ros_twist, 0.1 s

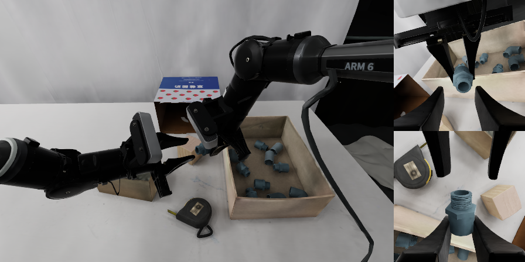R 310 -57 155, 11 30 -95, 87 44 24, 23. L 281 3 172, 48 -85 -23, -83 -35 -44, 34. Camera -33 -29 482, 77 1 -63, 1 -100 -1

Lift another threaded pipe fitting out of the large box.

right_twist: {linear: {x: 0.000, y: 0.000, z: 0.000}, angular: {x: 0.00, y: 0.00, z: 0.00}}
right_gripper: {position: 0.000}
left_twist: {linear: {x: 0.004, y: -0.079, z: -0.036}, angular: {x: -0.07, y: 0.03, z: -0.02}}
left_gripper: {position: 0.034}
